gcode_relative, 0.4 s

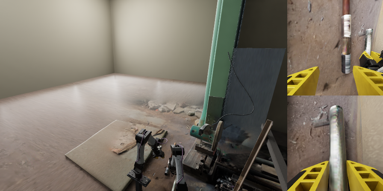R 376 -20 23, 68 -6 -73, 20 -94 26, 27. L 336 170 139, 40 -23 -89, 25 -90 34, 55. Camera -830 -450 1262, 77 55 -31, 58 -81 0

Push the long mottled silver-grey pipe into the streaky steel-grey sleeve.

T1 G91 G1 X-47.7 Y1.8 Z-0.1 A5.0 B1.2 C0.8 S12.1
T2 G91 G1 X-0.1 Y0.0 Z-0.3 A0.0 B0.0 C0.0 S56.1
